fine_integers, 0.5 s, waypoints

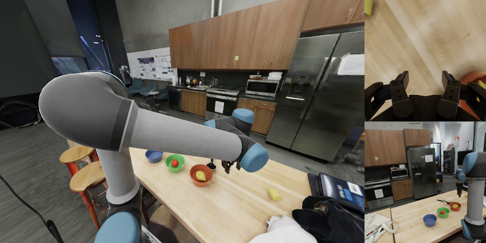R 446 -246 96, 0 0 -100, -75 66 -1, 55. Camera -36 -260 576, 77 46 -44, 50 -87 -5
44568,-24648,9628,-12913,28607,-69,5498

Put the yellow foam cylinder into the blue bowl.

45490,-43430,7948,-8466,30233,0,5482
